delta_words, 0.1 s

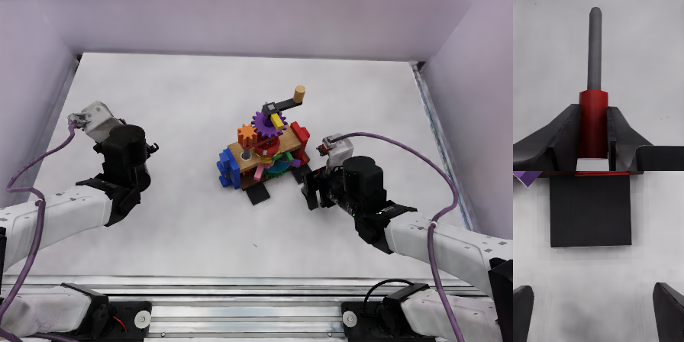R 173 664 307, -35 59 72, 90 1 43, 67. L -281 594 387, -44 32 84, 80 -29 53, 16. Camera 704, 3 89 46, 100 -3 0

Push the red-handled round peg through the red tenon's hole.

R left 4 up 4 away 4 tipaway 1 ccw 1 tipleft 1 open 1 L right 0 tipaway 0 close 16
